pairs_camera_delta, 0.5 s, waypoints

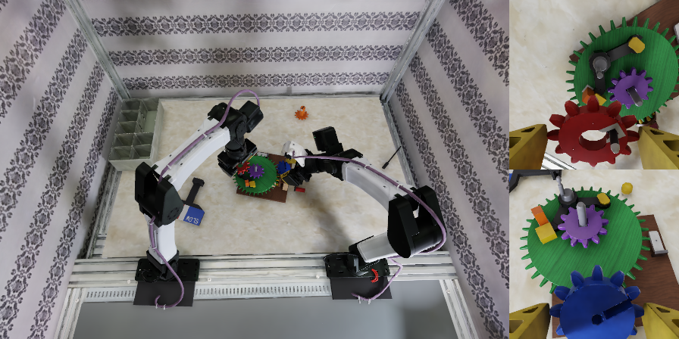R 107 -3 945, -71 13 69, 33 -81 49, 60. L -46 -16 897, 7 43 90, 67 -69 28, 59. Camera 957, -1 -50 -87

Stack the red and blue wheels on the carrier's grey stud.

R: position x=-6 y=-4 z=+1 rotation rx=+1.6 ry=-3.3 rz=-0.8 grip=-12 | L: position x=+0 y=-4 z=+41 rotation rx=-4.6 ry=-12.9 rz=-18.3 grip=-12
